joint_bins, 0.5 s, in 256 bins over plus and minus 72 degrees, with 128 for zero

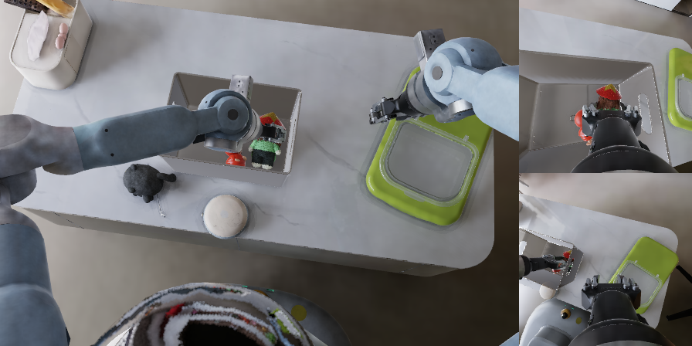R joints 64 52 -118 96 140 -38 16, 515 -216 198, 16 13 -98, 31 -95 -8, 55. L joints -4 -59 61 -88 -129 21 -52, 510 19 36, 28 -23 -93, -7 -97 22, 72. Camera 98 -18 1078, 29 4 -96, 14 -99 0

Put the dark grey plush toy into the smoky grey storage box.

128 128 128 128 128 128 128 138 114 138 117 107 105 131 104 241
